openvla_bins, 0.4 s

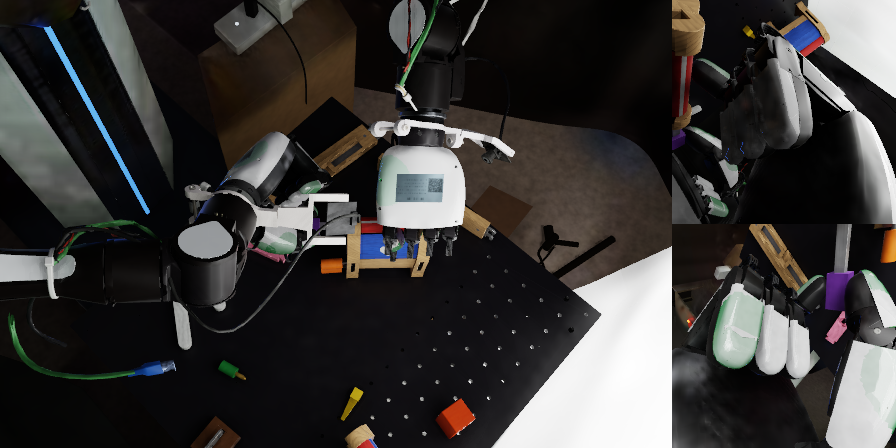R -32 0 862, 19 47 86, 1 88 -48, 14, tips 38 92 69, 39 52 72, 24 75 5, 40 72 -8, 55 70 -19. L 75 0 862, -33 37 87, 1 92 -39, 16, tips 17 -94 80, 18 -50 80, 14 -73 18, 31 -73 7, 48 -74 -3. Camera 913, 0 -41 -91

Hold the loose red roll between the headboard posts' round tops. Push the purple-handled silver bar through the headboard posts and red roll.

137 128 128 128 128 128 0 128 128 128 128 128 128 128 128 128 128 128 128 128 128 128 127 128 128 128 128 128 0 128 128 128 128 128 128 128 128 128 128 128 128 128 128 128
